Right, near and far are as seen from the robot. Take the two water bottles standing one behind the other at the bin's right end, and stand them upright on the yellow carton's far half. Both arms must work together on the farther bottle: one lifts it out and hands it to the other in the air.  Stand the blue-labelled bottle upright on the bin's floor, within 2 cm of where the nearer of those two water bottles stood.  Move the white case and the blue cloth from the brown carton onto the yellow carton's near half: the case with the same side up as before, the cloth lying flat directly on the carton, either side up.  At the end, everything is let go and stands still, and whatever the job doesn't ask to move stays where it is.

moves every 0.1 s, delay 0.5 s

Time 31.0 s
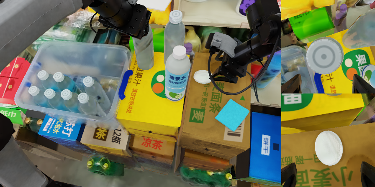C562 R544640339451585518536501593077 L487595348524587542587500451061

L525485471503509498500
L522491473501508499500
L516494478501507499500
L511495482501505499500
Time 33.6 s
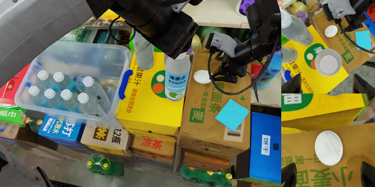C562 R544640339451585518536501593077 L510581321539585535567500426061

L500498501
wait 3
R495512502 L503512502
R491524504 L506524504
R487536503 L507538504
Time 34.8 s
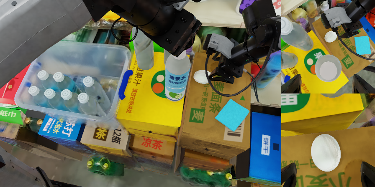C562 R542645341450584519534499594077 L513583323542582538567500426061

R502501502 L498517498498500503500
R502501501 L498517498498500503500
R502501501 L498516498498500503500
R502501501 L498515498498500502500
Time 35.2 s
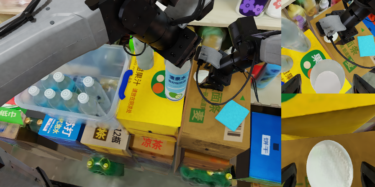C562 R538657341450585518534500594077 L514593324542583537567500426061

R502500501499502499460 L498512499498500502460
R502500500499502499460 L499508499498500501460
R502500500500501499460 L500504500499500501461
R502500500500500499462 L500504500499500501470
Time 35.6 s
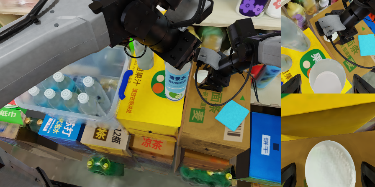C562 R538657341450585518534500594077 L514594324541583537567500426061

R502501500500500499463 L500504501499500501470
R502500500500500499463 L500504500499500501470
R502500500500500499463 L500504500
R501490497 L500492501
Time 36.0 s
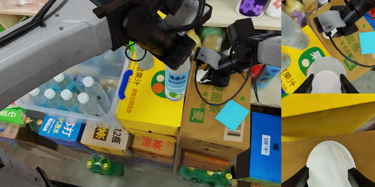C562 R538657342450585519536500593038 L514596324541584536567500426030

R500480495 L500480501
R499462491 L499458502
R497444489 L499436503502500498490
R494439496505500502490 L490434506506500493490
R492440504508499504490 L481437511510499488490
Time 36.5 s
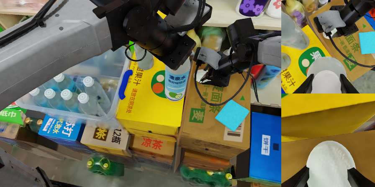C562 R538657341450585518536501593038 L514596323539585535567500426030

R492451504507499504490 L469449507509500490490
R493464504506499504490 L457454503508500492490
R493469507506499504490 L452460499508501492490
R493470507506499504490 L452466496507503493490
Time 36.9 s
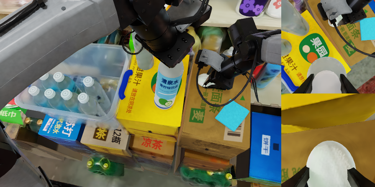C562 R540650336454588514536505593037 L511590321532590529567500426030

R493470507506499504490 L468470496507503493490
R493470508507499504490 L470472497507504493490
R493470508507499504490 L467474495506504493490
R493473508506499504490 L459474496506503493490
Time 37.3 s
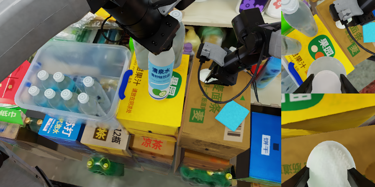C562 R540646335454588514536505593037 L498585323534589532569499428030

R494481506504499503490 L470471497508503494490
R495490505502499503490 L471473495508504494490
R497496502 L468478494507505493490
R498498501 L470480495506504494490
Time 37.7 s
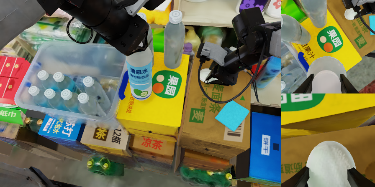C562 R539642335453587516536502593037 L486584323534589531569498428030

L472480496507497495490
L476480495508490495490
L474482495508483494490
L471482499508478495490
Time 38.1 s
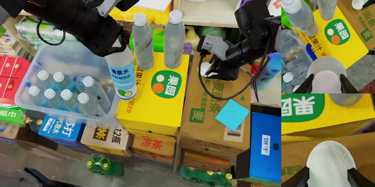C562 R538638337451585518536501593037 L477584322535588531570498428030

L477481502508482496490
L478483503508482496490
L480484503508483496490
L479483503508483496490
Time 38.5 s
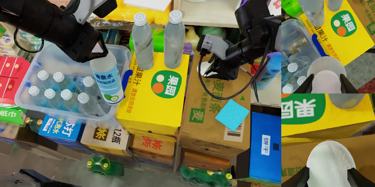C562 R538638337450585518535501594037 L468585320532589533574498433030

L482481503508486497490
L484481504508487497490
L485481504508489497490
L485482504509489497490
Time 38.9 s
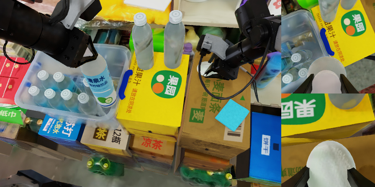C562 R538638337450585518535501594037 L462586320526588539585499447030

L485482504509489497490
L485482503509489498490
L486481503508490498490
L489480504509492498490
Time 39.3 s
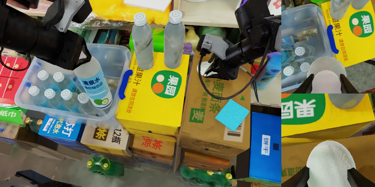C562 R538638337450585518535501594037 L458587319522589541590498456030

L492480505509494497490
L493480504509496497490
L494479504508497497490
L494479504508497498490
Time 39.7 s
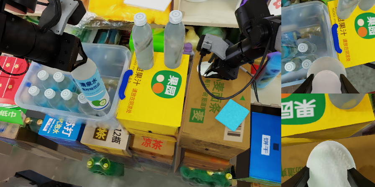C562 R538638337450585518535501594037 L455588319518588543593499464030

L496481504508498498490
L498485504506498498490
L499489504504499499490
L500493502
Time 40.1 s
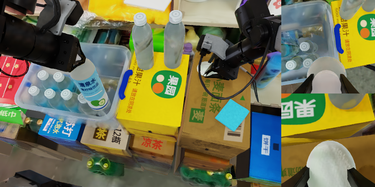C562 R538638337450585518535501594037 L454588319517588544594499466030

L500494502
L500495502
L501497501
hold
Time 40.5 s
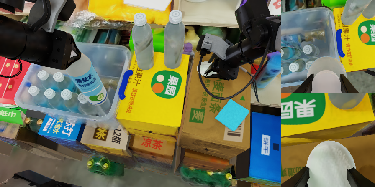C562 R538638337450585518535501594037 L453585319517585549595499468030

hold
hold
hold
R502501490500507499490 L500509500
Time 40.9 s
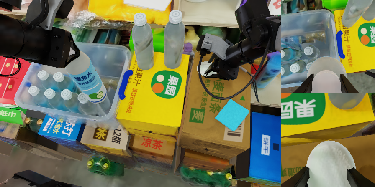C562 R538638337450585518535501594037 L453583320518584551595500468030

R503502480500514499490 L500517500
R503503466498521499490 L500525498
R502503461496525499490 L499535494497500501490
R500504463495527499490 L498539491495500501490
R500507465495529499490 L498538492496500501490
R497509469495530499490 L499541492497500501490
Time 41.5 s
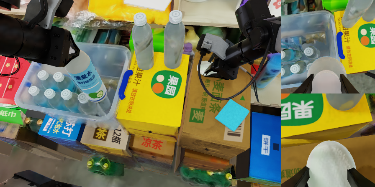C562 R538638336451584523540498592037 L454583321518583553595500468030

R495510471495530499490 L499545491
R487510476496531499490 L498549490497500501490
R481510479496532498490 L498551488496501501490
R475509486497532498490 L498552488496501501490
